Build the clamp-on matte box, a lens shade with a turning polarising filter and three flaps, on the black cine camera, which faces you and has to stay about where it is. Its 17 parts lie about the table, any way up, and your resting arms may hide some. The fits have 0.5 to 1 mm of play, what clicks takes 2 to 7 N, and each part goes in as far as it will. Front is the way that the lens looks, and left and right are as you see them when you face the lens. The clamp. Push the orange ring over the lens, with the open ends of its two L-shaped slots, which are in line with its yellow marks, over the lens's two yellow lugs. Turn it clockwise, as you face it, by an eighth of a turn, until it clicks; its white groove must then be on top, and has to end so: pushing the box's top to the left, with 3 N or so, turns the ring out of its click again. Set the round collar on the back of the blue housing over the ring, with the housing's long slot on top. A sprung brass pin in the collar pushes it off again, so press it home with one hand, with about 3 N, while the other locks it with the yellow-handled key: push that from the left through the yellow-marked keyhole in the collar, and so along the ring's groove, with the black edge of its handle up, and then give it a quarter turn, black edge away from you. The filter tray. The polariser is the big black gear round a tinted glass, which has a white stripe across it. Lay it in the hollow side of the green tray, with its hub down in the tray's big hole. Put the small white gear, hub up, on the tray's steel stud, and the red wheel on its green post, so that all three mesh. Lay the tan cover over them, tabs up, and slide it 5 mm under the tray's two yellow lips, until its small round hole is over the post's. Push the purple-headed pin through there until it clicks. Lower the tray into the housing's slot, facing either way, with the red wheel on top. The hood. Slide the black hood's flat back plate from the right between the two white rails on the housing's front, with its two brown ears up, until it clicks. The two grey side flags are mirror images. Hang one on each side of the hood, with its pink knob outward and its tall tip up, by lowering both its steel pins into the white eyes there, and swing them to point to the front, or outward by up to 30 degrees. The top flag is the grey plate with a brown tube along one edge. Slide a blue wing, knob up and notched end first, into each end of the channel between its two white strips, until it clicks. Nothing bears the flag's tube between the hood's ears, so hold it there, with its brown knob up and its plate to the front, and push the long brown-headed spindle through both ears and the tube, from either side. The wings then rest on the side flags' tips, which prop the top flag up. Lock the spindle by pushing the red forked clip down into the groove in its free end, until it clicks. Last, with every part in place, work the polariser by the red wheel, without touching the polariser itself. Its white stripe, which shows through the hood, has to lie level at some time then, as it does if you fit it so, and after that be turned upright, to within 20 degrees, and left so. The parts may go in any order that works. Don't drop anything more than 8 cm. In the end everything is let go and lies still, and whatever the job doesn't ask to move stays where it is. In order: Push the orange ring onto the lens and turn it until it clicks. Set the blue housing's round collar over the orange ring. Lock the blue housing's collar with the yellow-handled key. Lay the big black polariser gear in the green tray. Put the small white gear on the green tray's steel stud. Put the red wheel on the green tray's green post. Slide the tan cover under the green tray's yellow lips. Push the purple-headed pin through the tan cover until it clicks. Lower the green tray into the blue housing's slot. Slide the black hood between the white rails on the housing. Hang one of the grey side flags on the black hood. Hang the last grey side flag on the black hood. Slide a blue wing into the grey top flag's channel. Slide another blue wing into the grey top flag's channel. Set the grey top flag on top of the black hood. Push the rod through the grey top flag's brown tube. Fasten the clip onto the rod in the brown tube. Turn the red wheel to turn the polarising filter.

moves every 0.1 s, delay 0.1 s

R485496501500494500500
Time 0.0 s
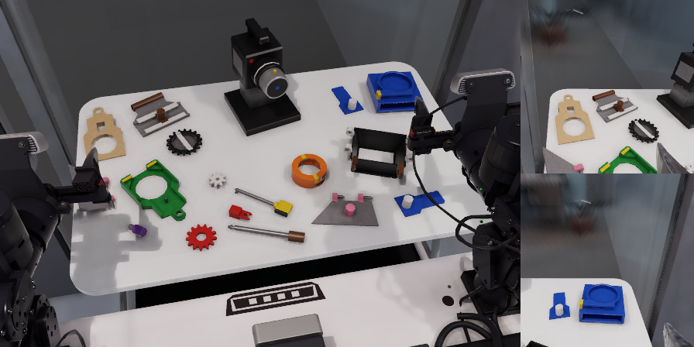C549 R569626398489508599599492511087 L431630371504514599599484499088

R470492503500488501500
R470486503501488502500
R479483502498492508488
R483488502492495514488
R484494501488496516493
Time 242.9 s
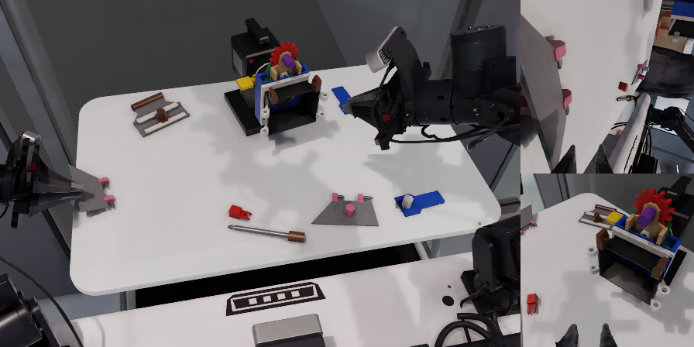C549 R531624390423545546551499586011 L426661380590540518537409518016

L500499502502499500485
L500499502
L499499502
L499499503
L499499502
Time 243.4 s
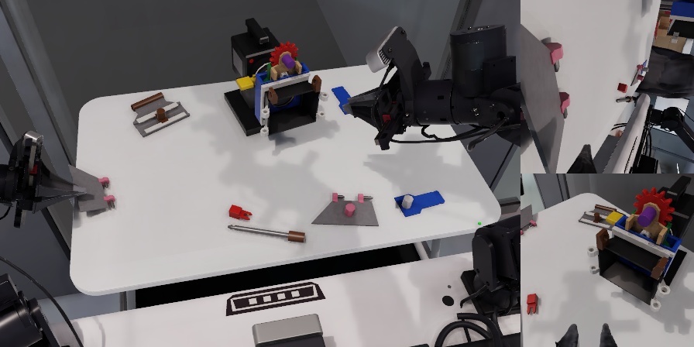C549 R531624390423545546551499586011 L427661380590539518536408517000

hold
hold
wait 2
L492501499500500500515
L485502498500500500515
L485508495499501500511
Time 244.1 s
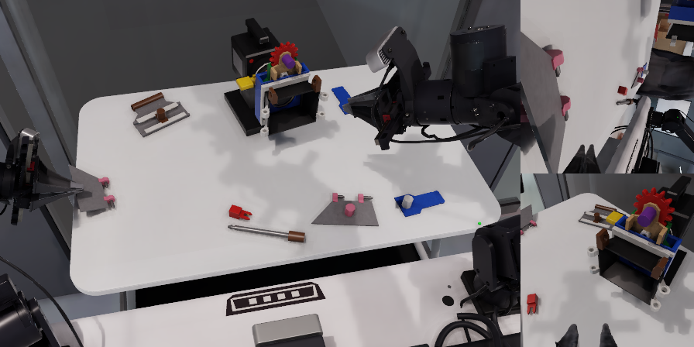C549 R531624390423545546551499586011 L425661382590539520537408516009

L490513492
L498514493
L504511496
L509509498
L510508499
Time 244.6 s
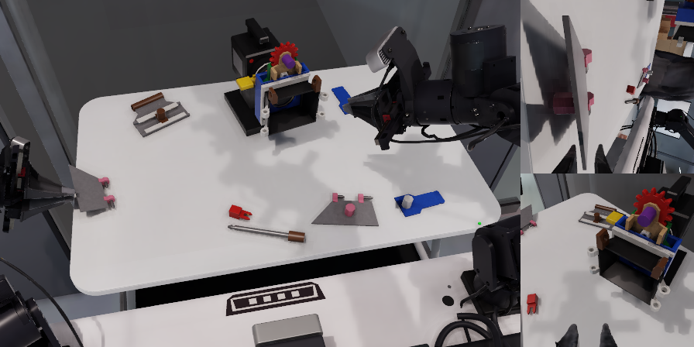C549 R531624390423545546551499586011 L422665380590539520537408516015

L509506500
L508505501
L505503500
L505503500
L507503501
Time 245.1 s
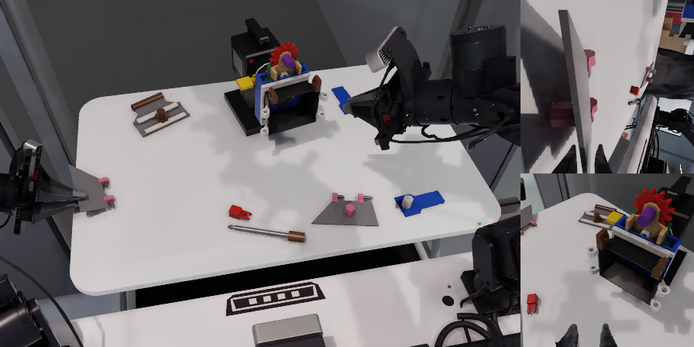C549 R531624390423545546551499586011 L425667380590540519537409517015

L506503501
L504501500500500500485
L501500500500500500485
hold
hold
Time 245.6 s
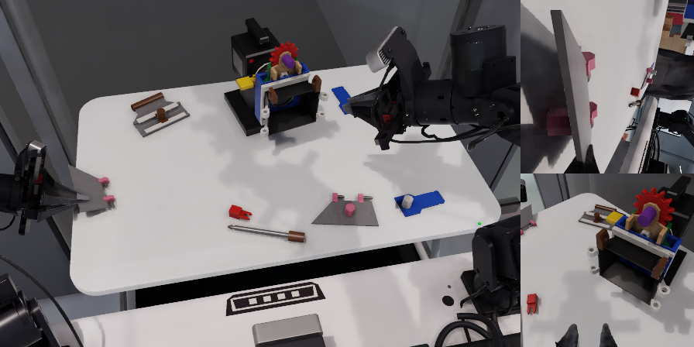C549 R531624390423545546551499586011 L426667381590540519537409517003

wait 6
L502487498503498503498
L503473497505497505498
L508467494510495510498
L513470489513493512498
L519476488515492514498
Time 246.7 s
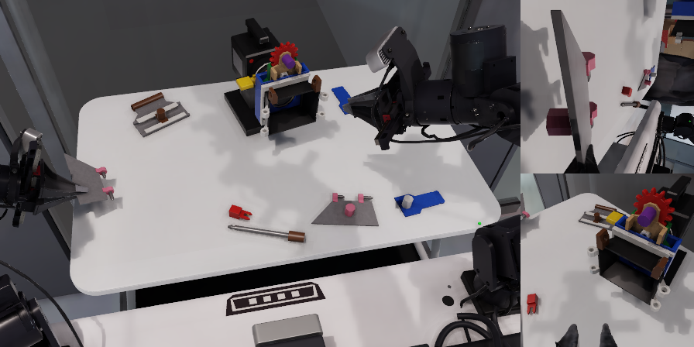C549 R531624390423545546551499586011 L430658377585546526545411511003

L523479490515491514498
L527483495515491513498
L529487500515491513498
L517493505510494509498
L516493508510493509498
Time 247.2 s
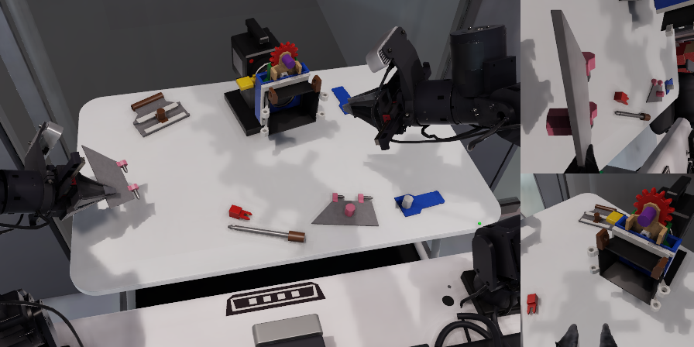C549 R531624390423545546551499586011 L444649371571554545562421498003

L524494506511492512498
L518493508510493509498
L517492512511491508498
L525492511513490511498
L518491510512491508498
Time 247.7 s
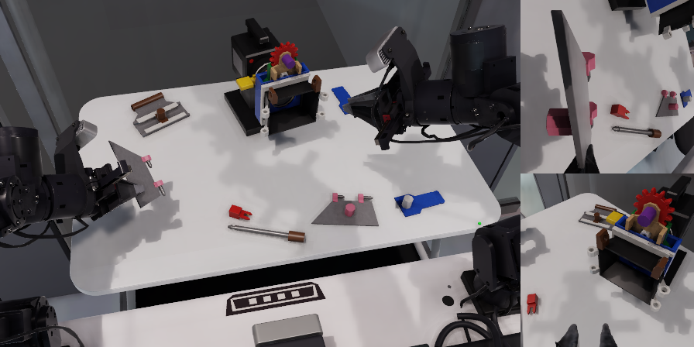C549 R531624390423545546551499586011 L456648371559558556574433492003

L516489514513489508498
L525490513514490511498
L519488513513491508498
L517487515514489507498
L525487514515489509498
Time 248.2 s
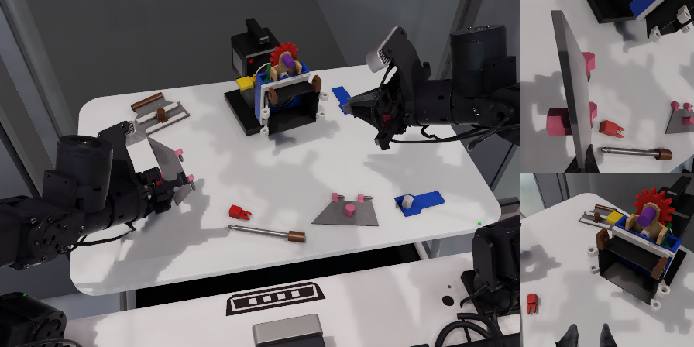C549 R531624390423545546551499586011 L468647372545557569585448489003

L519486513513491506498
L518482517515489505498
L527483517517489508498
L521483514514491504498
L520481517515490504498
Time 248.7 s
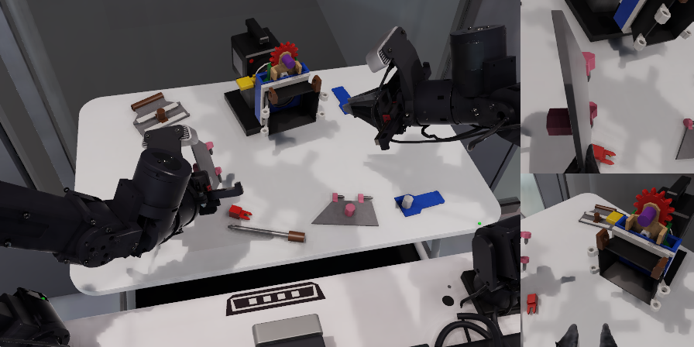C549 R531624390423545546551499586011 L481647374529552580593465488003

L526484518517489508498
L520485514514492505498
L518483516514491505498
L523485520515490508498
L519487515512492505498
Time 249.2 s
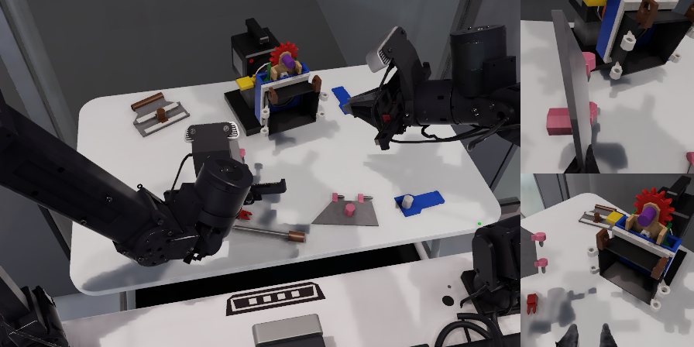C549 R531624390423545546551499586011 L492645380515540590598481492003

L513488516512492504498
L513490517512492505498
L514491516511493505498
L509490513510494503498
L504493511509494502498
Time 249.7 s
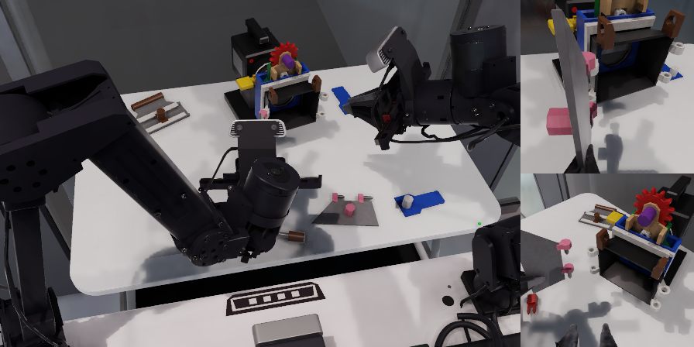C549 R531624390423545546551499586011 L501644387506529596600494496003

L501496510507494502498
L500496509506494501498
L499496509506495500498
L498497508506495500498
L498497508506495500498
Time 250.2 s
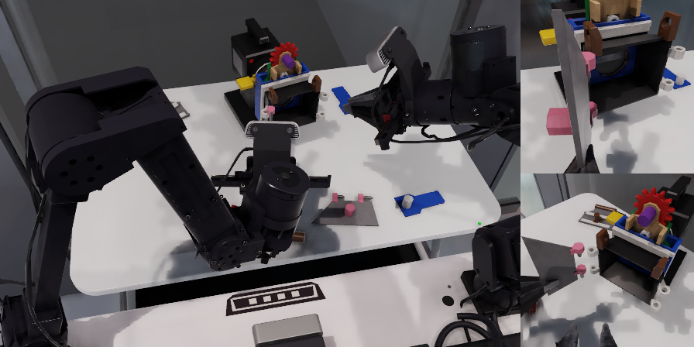C549 R531624390423545546551499586011 L503646390501522598600501499003

L498496508506495500498
L497495506505495499498
L496494504503496498498
L496493502503497497498
L496494502502497497498
